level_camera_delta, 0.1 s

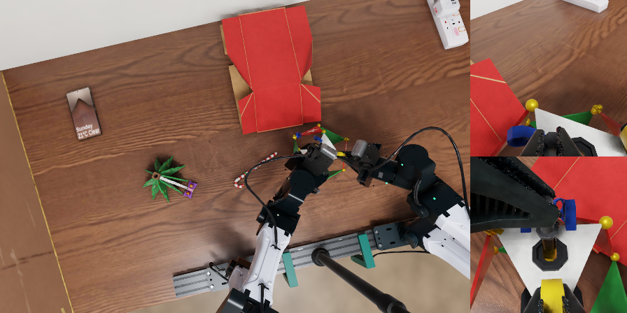R 280 873 114, -78 50 38, 44 0 90, 10. L 222 864 132, 56 35 75, 80 -3 -59, 8. Camera 1043, 0 99 13, 100 0 0

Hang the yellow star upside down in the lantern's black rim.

R500500500500500500490 L518489496502500497492
